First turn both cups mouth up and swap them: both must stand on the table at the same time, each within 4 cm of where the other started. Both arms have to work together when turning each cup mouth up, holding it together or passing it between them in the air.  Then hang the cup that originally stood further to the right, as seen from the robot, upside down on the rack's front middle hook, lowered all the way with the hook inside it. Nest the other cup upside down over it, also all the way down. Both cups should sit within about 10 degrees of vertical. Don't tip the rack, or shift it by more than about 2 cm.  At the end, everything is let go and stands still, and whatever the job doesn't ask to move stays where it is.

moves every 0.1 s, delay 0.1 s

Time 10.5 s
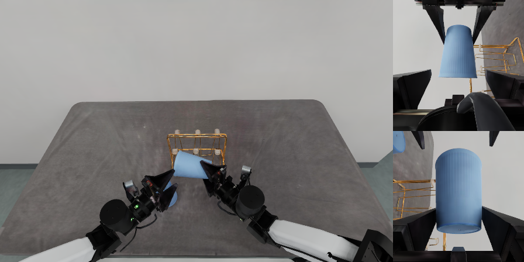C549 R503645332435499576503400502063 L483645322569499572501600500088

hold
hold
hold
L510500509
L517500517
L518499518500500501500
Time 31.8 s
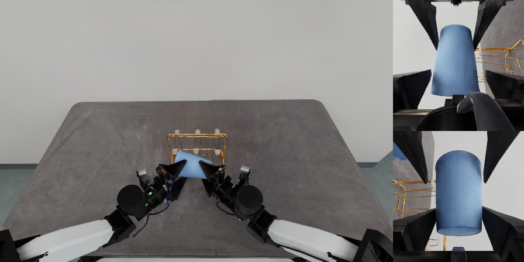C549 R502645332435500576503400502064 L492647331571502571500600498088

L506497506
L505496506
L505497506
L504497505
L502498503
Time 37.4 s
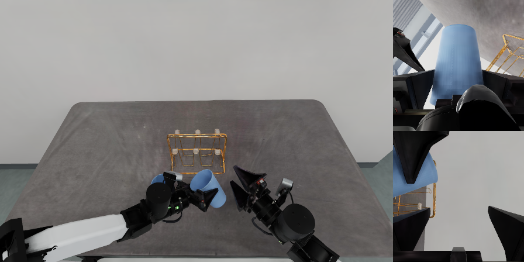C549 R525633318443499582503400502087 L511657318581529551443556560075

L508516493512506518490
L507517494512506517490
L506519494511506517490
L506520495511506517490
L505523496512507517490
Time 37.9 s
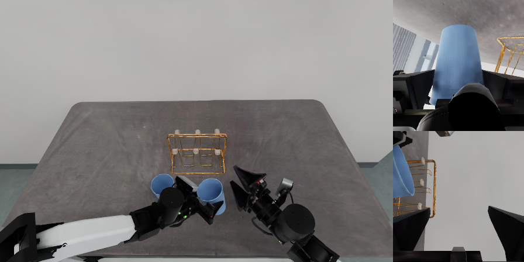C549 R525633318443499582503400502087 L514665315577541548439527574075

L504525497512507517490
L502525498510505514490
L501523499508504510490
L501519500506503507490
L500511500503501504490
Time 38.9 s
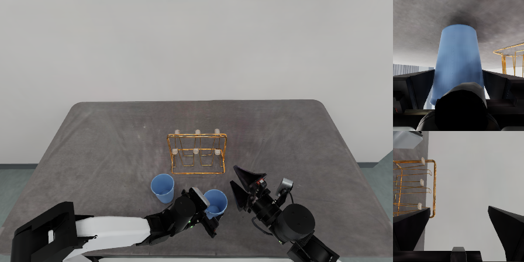C549 R525633318443499582503400502087 L516680314572550548443502582075

L499508500
L499510500
L499508501
L499504501
L499502500
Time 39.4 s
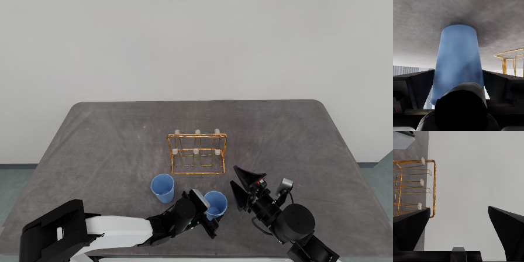C549 R525633318443499582503400502087 L516683314572549548443502582075

L499502499
L499502500
L498502500
L499502500
L499502499
L499502500
L499502500
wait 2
L499501500500500501516
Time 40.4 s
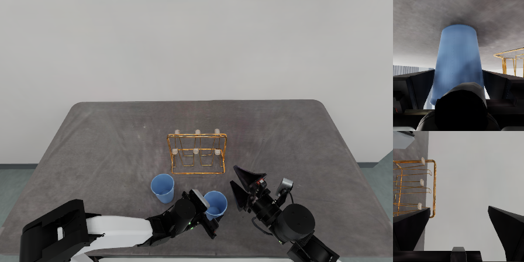C549 R525633318443499582503400502087 L516683314572549549443502582075

L499502500500500501516
L499502500500500501513
L500500500
hold
hold
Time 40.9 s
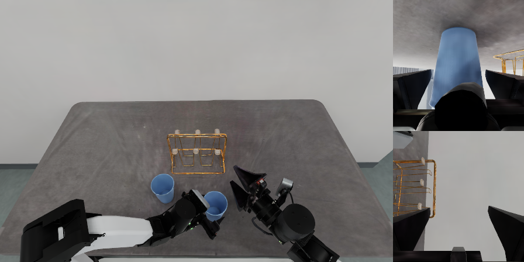C549 R525633318443499582503400502087 L515683314572550548443502582088

hold
L494494496
L488490491
L480485486
L475484482
L480488486
L478492490499496501500
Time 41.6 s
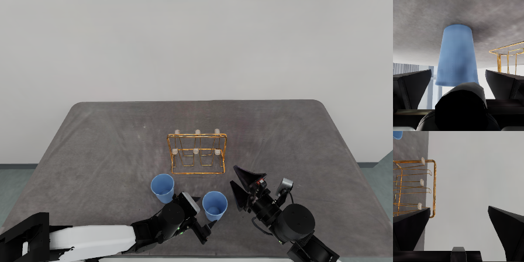C549 R525633318443499582503400502087 L507676308572549549443501582088

L472492491499491501500
L465491495499488500500
L462494498499487501500
L463496499499488501500
L463497501499489501500
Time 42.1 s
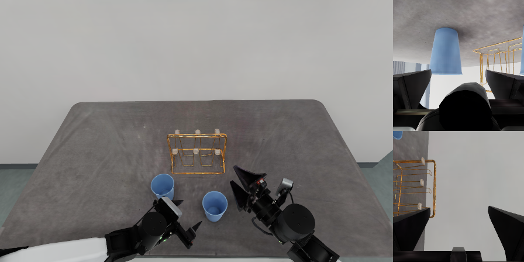C549 R525633318443499582503400502087 L491672306563549560430502572088

L461498503499489501500
L460497504499489501500
L472499503500492501500
L473501505500494501500
L468500508500493500500
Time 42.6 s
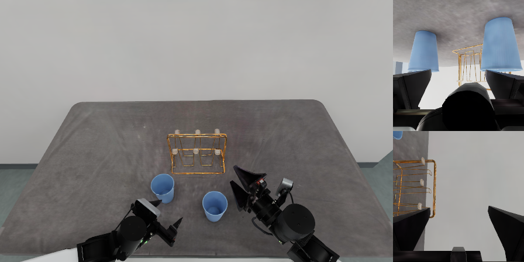C549 R525633318443499582503400502087 L476670308554549568421502561088

L465499508500493500500
L470503510
L476506513
L483505512500503501500
L493501506501504500500
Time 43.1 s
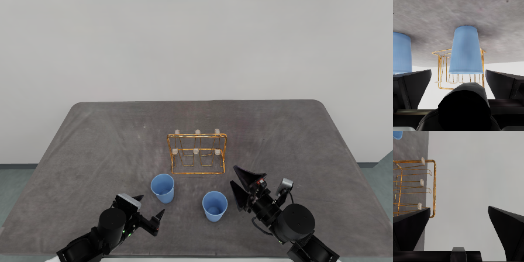C549 R525633318443499582503400502087 L461672314547551573415502553088

L501500506502503500500
L504502509
L504503510
L503501509
L503500508
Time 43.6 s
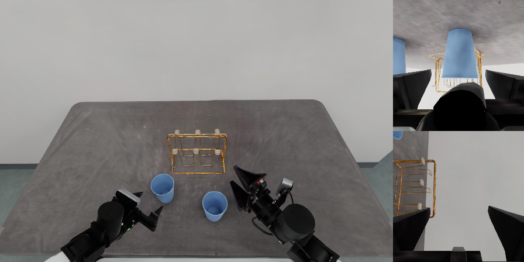C549 R525633318443499582503400502087 L461675318547551572416501555088

L503500507
L503500507
L504500507
L503499505
L502498503
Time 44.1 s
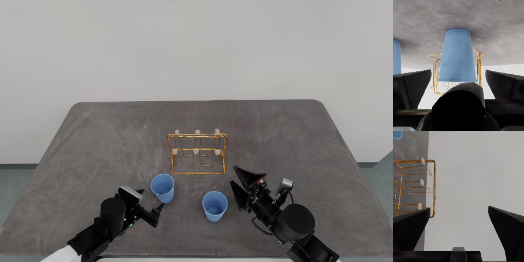C549 R525633318443499582503400502087 L462676321548550572416501555088

L502497501
L502498500
L502498500
L502498500
L502498500
hold
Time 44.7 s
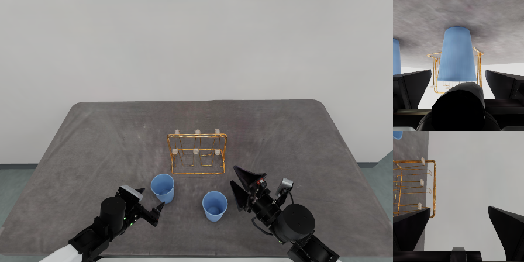C549 R525633318443499582503400502087 L462676321548550572417501555088

hold
L506505509
L511510516
L512509517
L511504516
L509501514
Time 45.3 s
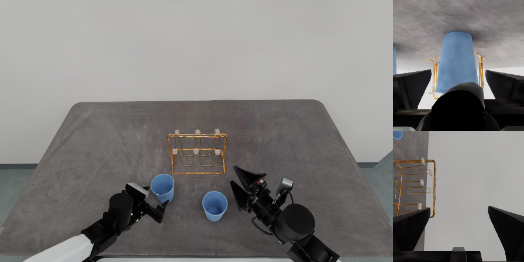C549 R525633318443499582503400502087 L465681326548551571417501555088

L507501512
L506501510
L505501508
L504500508
L504500508
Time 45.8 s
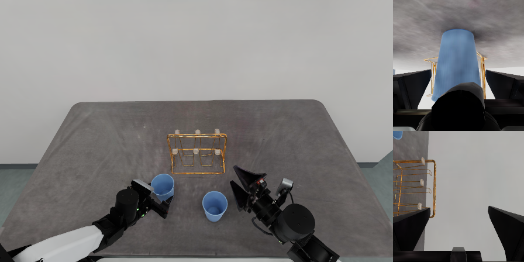C549 R525633318443499582503400502087 L468683330548550572417501555088

L504501507
L503501506
L502500504
L501498502
L500498502
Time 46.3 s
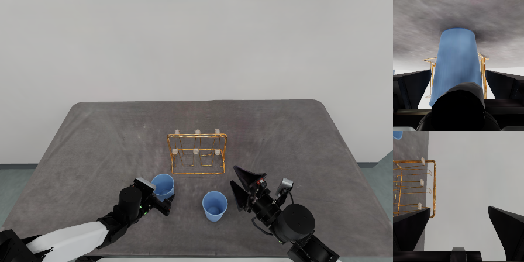C549 R525633318443499582503400502087 L469684332548550572417501555088

L500499502
hold
hold
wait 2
L500500500500501499460
L500500500500501499460
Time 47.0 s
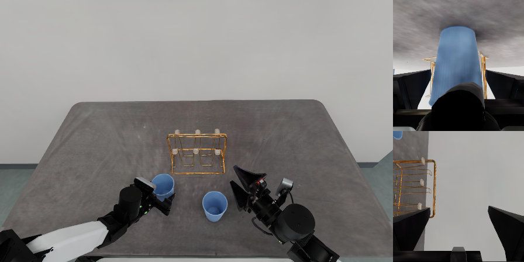C549 R525633318443499582503400502087 L470683332549549572417501556075

L501500499500501500460
L500500499500500500460
L499501500499500500460
L499501500499500500460
R498502499 L500491499
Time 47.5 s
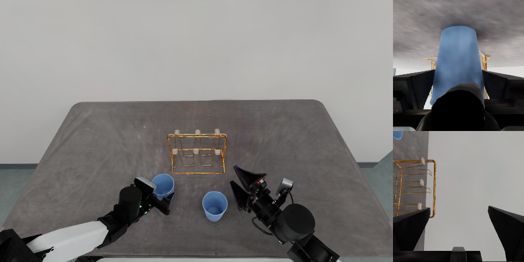C549 R525633318443499582503400502087 L470683332550549572417502556074

R496504499 L500481499
R496506499 L501477500498499495490
R496507499 L501480500495497490490
R496506499 L504482499492496484490
R496506499 L506480500492496481490
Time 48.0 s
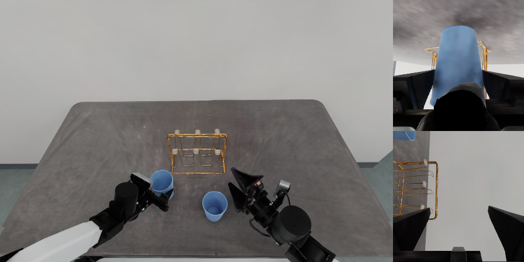C549 R523635318442500582503400502087 L470674331552548571417512554074

R496505499 L508479500492496479490
R496506499 L510479501492496479490
R497506498500500500500 L512479501491496478490
R497506498 L513478502492495478490
R496505499 L514478502492495478490
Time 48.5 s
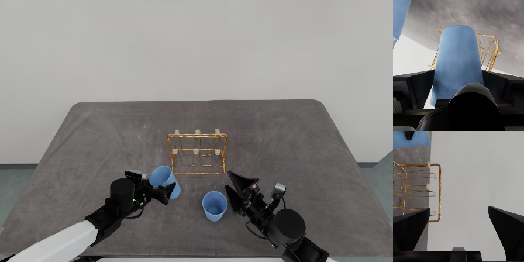C549 R521638317442500581503400502087 L474667332561540569422544544074

R496506499 L514479503492495478490
R496505499501500500500 L515479502492495478490
R496505499 L515479502493495478490
R496504500 L515479503493495478490
R497505501 L515480504493495478490
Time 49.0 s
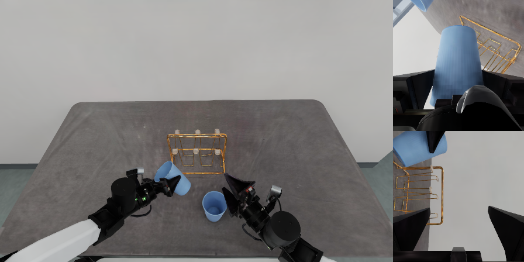C549 R519640316441500581503400502087 L481660332567529568438572531074

R497504501 L515480504492494478490
R496504500500499500500 L515480504492494478490
R496504500 L514480503493494478490
R496505500 L514481503493494478490
R495505500 L513481503493494478490
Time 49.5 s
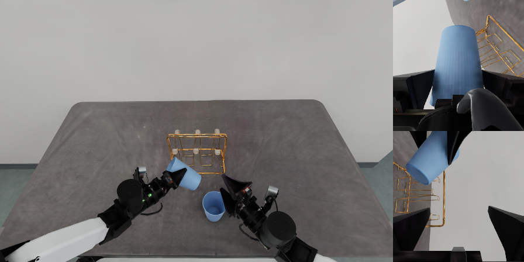C549 R517642317441500581503400502087 L488654332569517570462591516074

R495504500 L512481504493495478490
R496504500 L511483503492495478490
R497504500 L511482503493494477490
R497504500 L509483503493495480490
R496504501 L507484503494495482490
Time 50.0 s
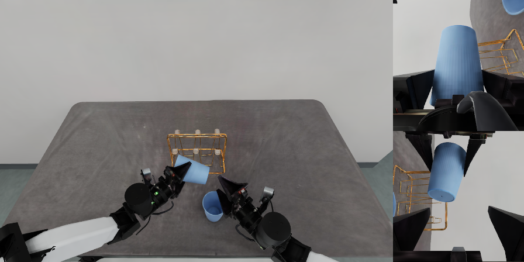C549 R515644317441501580502400503087 L494649333567506574491600501074

R489503512 L504488502497497488490
R482501522 L501494501499498494490
R484497520 L499495501
R487494516502499502500 L500497501
R488496515 L500497501
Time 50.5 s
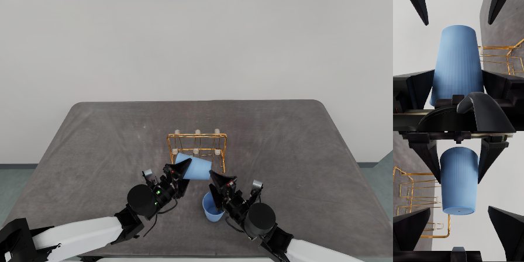C549 R509646324441501581502400503087 L495647333565502576500600498074

R488498515 L500497501
R490498512 L500497501
R492497510
R493498508
R494499507
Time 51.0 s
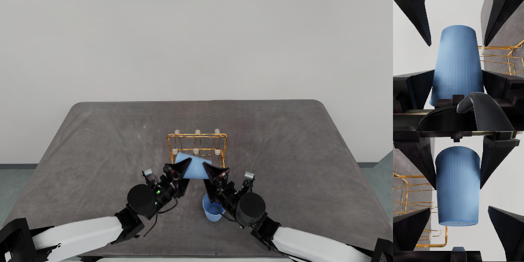C549 R504645330440501580502400503087 L495646333565501576501600498074

R494500506
R495499506
R495499506
R496500505
R498500502
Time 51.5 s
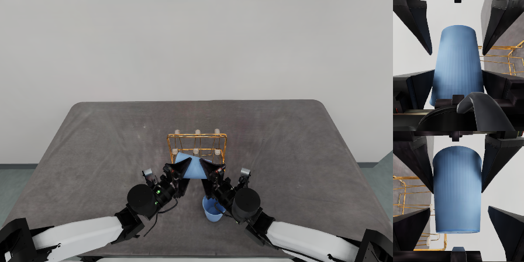C549 R502645333440501580502400503087 L495646333565501576501600498074

hold
hold
hold
R499500500500500500460
R499500500500500500460
R500500500500500500460
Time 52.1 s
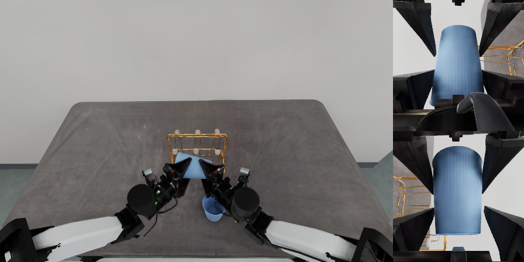C549 R502645333440501580502400503064 L495646333565500576501600498074

R500500500500500500460
R500500500500500500460
R500500500500500500460
hold
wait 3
L500501500500501500516
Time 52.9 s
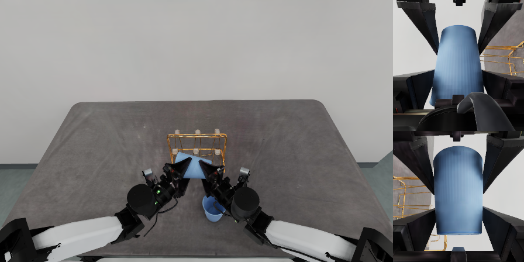C549 R502645333440501580502400503064 L495646333565500576501600498074

L500501500500501500516
L500501499500500500514
hold
hold
hold
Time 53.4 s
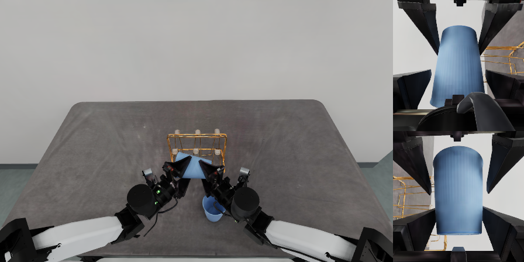C549 R502645333440501580502400503064 L495646333565500576501600499088

hold
L494501493
L489501486
L482501478
L477502474
L482502480
R499499503500499495490 L490504488502502506500
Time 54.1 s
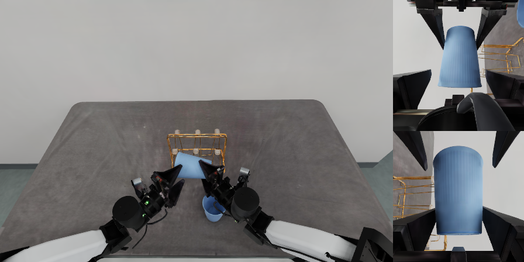C549 R502645333440501580502400503064 L487644324565498576503600500088

R498499507499499489490 L495506491505504511500
R498499509499498483490 L498507490509507515500
R499501508498498479490 L499508490511508517500
R499503508498498477490 L501510489512509518500
R499504509498498477490 L503511488512509518500
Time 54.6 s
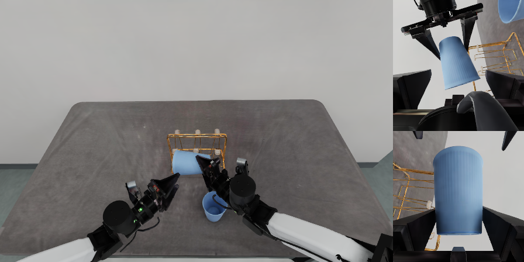C549 R501643337440516579479402504064 L486647319572503569484598513088

R500504509497498477490 L504513488512509518500
R500504509497498477490 L505513489512509518500
R500504510497498477490 L506514489513509518500
R501504510498498477490 L507515489513509518500
R502503511498498476490 L508516489513509518500
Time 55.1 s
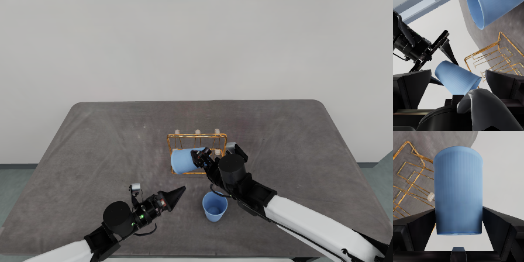C549 R499643342446538575447415506064 L488653315579511561462586534088

R502502511498499476490 L509517490513509518500
R502503511498499476490 L511517490513509518500
R503503511498499477490 L511516490513509517500
R503503511498499477490 L511515491513509517500
R502502511498499477490 L512514493514509517500
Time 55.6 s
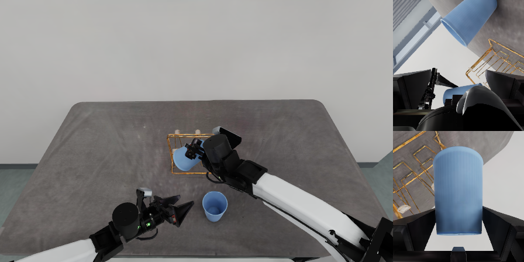C549 R499642348461557572422438506064 L492662310582523552447566554088

R502503510498499476490 L513514494514509517500
R503503509498499476490 L512514494514509516500
R504503509498499476490 L512513496513508516500
R504502510498499476490 L512512497513508516500
R504502510498499476490 L511511498514508517500
